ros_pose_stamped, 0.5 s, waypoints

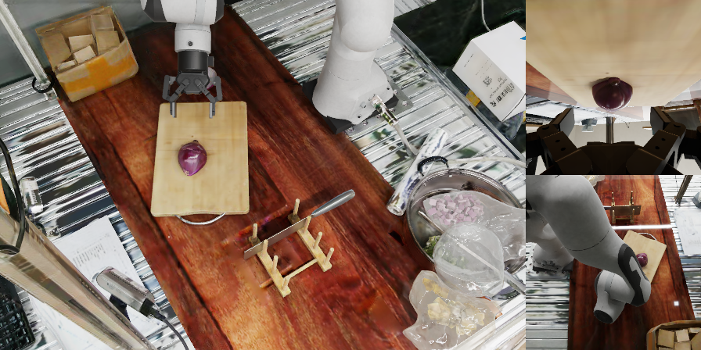R 381 -107 82, 41 71 -57, -87 50 0, 85. Camera 578 556 1000, -25 -41 -88, -87 49 2
pose: {position: {x: 0.3813, y: -0.1071, z: 0.0820}, orientation: {x: -0.446, y: 0.766, z: 0.232, w: 0.401}}
gripper: {position: 0.0847}

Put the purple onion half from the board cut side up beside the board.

pose: {position: {x: 0.4228, y: -0.0356, z: 0.0372}, orientation: {x: -0.436, y: 0.749, z: 0.250, w: 0.432}}
gripper: {position: 0.0850}
